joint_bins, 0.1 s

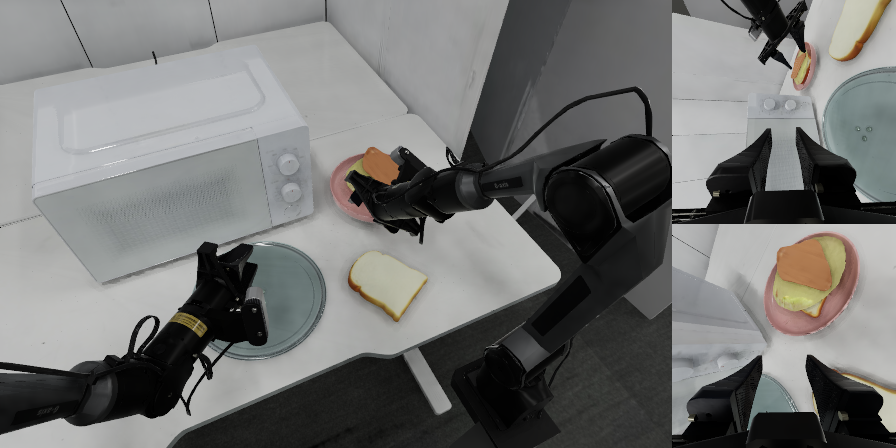R joints 9 87 -35 50 -1 11, 362 -253 117, 66 11 -75, -57 -57 -59, 56. L joints -53 97 -28 -9 -52 86, 281 -5 190, 71 -68 -21, -24 5 -97, 30. Camera -112 21 727, 58 -26 -77, -40 -92 0

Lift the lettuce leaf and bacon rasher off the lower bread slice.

128 131 126 126 124 144 142 128 128 128 128 128 128 77
